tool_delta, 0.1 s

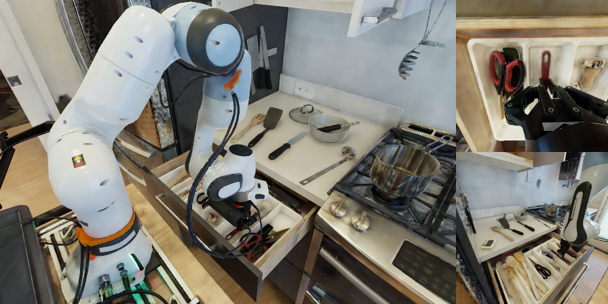R 24 776 593, -1 100 0, -68 0 73, 18. Camera 652, -2 60 80, 100 3 0

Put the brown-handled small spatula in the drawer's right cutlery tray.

R499499510500499499482
